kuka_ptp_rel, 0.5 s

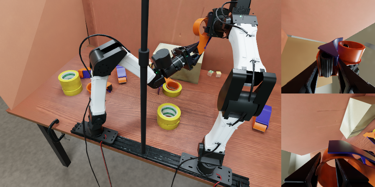R joints 9 87 101 -34 -27 92, 422 -116 454, 78 56 -30, -34 -2 -94, 32. L joints -47 102 55 68 -6 -106, 364 -110 357, 71 -60 37, -6 47 88, 40. Camera -396 -123 733, 70 26 -67, 35 -94 0

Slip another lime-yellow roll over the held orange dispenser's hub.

R: PTP_REL {A1 0.03, A2 -3.49, A3 0.94, A4 -14.55, A5 8.95, A6 -40.52}
R: GRIP(32.9)
L: PTP_REL {A1 5.91, A2 4.38, A3 -0.57, A4 5.00, A5 8.57, A6 37.28}
L: GRIP(0.0)
